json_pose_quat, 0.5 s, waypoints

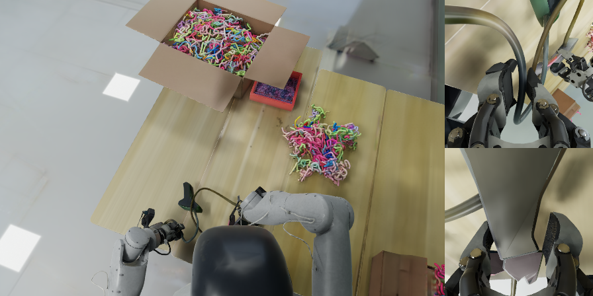R 395 -88 48, 10 7 -99, -65 -76 -11, 60. L 333 180 123, 40 -52 -75, 55 -51 65, 11. Camera 72 23 1318, 46 0 -89, 2 -100 1
{"right": {"position": [0.395, -0.088, 0.048], "rotation": [0.048, -0.936, 0.347, -0.035], "gripper": 0.060}, "left": {"position": [0.333, 0.180, 0.123], "rotation": [0.341, 0.865, 0.356, 0.091], "gripper": 0.011}}

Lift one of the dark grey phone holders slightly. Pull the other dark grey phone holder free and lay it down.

{"right": {"position": [0.399, -0.080, 0.058], "rotation": [0.048, -0.931, 0.358, -0.053], "gripper": 0.019}, "left": {"position": [0.335, 0.176, 0.129], "rotation": [0.342, 0.871, 0.345, 0.073], "gripper": 0.000}}
